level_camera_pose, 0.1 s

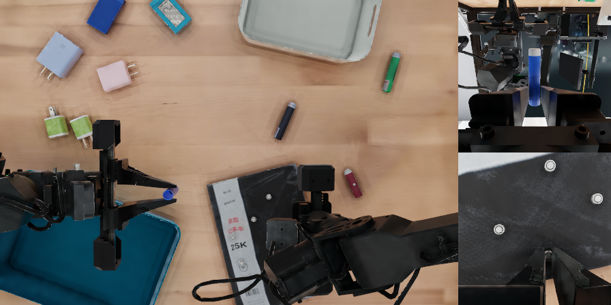R 116 835 -142, -22 98 1, 1 -1 100, 6. L -72 682 -81, 100 3 0, 0 0 100, 14. Camera 858, 1 100 -4, 100 -1 0
R529709214478598501501499600006 L482671230600503500500500600014

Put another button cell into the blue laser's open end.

R529709214478597501501499600000 L482671230600503500500500600000
